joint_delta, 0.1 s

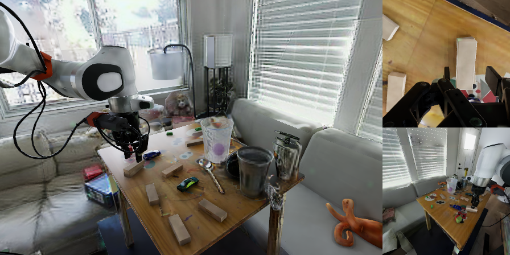R joints 5 -21 13 -142 4 122 1, 405 135 57, 0 0 -100, -26 97 0, 50. Camera 127 -451 416, 63 67 -39, 72 -70 -4

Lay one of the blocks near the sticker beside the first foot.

R501500498498501503498501
